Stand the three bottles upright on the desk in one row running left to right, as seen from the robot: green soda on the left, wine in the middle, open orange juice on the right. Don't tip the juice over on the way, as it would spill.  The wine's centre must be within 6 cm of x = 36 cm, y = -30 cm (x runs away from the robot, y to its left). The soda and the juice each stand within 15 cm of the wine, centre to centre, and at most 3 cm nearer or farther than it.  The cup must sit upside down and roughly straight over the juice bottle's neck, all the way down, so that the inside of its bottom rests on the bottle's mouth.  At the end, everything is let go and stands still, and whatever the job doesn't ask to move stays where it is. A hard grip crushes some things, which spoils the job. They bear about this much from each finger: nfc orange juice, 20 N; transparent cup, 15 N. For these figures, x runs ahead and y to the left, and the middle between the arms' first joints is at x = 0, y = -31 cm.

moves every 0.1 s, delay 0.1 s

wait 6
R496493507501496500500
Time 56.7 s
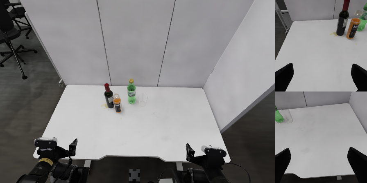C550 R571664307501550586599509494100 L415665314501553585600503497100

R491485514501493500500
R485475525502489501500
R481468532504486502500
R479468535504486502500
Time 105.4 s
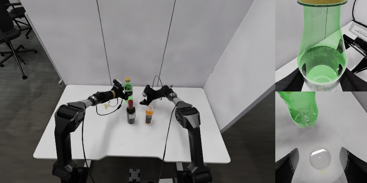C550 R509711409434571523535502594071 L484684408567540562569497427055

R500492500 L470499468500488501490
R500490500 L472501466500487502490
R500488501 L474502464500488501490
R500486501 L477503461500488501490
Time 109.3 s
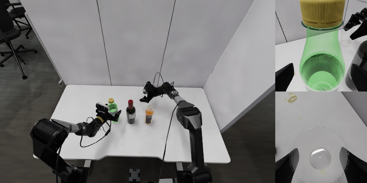C550 R509703409433571524537504593071 L462690376541537584590500456098

L499509496496500502500
L499507497497500501500
R498487499498503502500 L495498489
R497473498496505504500 L491489481
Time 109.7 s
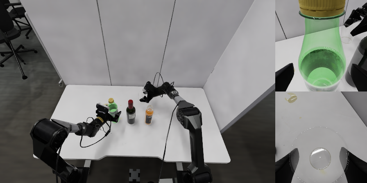C550 R509702409433571524538504592071 L462692375540540582590500456098

R495462495492510508500 L486482473499499500500
R493457493489514511500 L483480469499498500500
R492460491486516513500 L481474470498495497500
R491465489484516514500 L479468473497493494500
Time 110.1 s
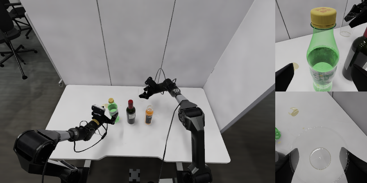C550 R508688409430566528549515586071 L457684367539539583591499458098

R492473489484514513500 L489465490495492490500
R493478489486512512500 L499466505494492488500
R494482490487511511500 L507465516494492486500
R495483491488510510500 L513461516495495485500
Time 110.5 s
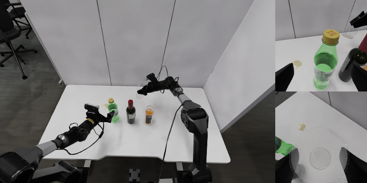C550 R506679406427561530557532575071 L455674365536540584593488466098

R495482491488510510500 L517460513495497485500
R495482492488511510500 L520460510494499484500
R495482492488510511500 L522460506495502484500
R495483492488510511500 L523459502495503484500
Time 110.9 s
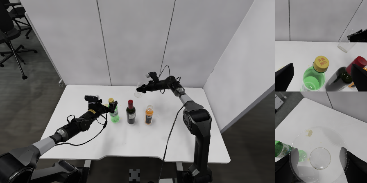C550 R505672403423556531561549563071 L461660370540539583590468471098

R496483492488510511500 L524459500496504485500
R497489494491507507500 L517471499497503489500
R498489495491507507500 L517471497498504489500
R498488494491508508500 L519468495498505488500
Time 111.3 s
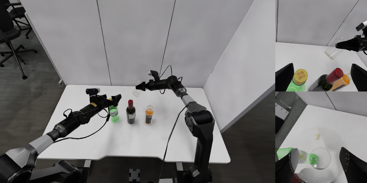C550 R504666401421552532561560552071 L468650370548536580584456469098

R497485493489509510500 L522460493498506486500
R497489495492507508500 L516469495499505489500
R498489497492507508500 L516469493499506490500
R499489496491508508500 L517467490500508490500
